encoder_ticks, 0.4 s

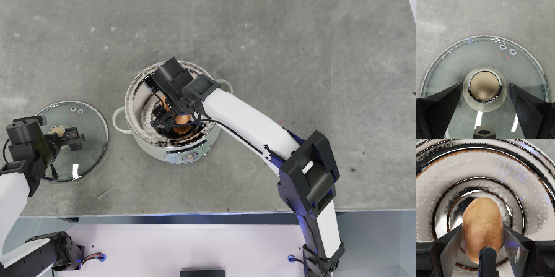R joints 46 119 100 -47 2 1, 358 51 105, 29 28 -92, 69 -72 0, 53. L joints 10 70 26 -4 -1 -1, 302 359 54, 62 12 -78, 20 -98 1, 66. Camera -12 -36 913, 34 0 -94, 1 -100 0
2575,3398,3189,1519,2072,2058,53,2160,2847,2344,1999,2034,2041,66

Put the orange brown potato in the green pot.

2573,3420,3171,1559,2067,2052,68,2160,2847,2344,1999,2034,2041,66
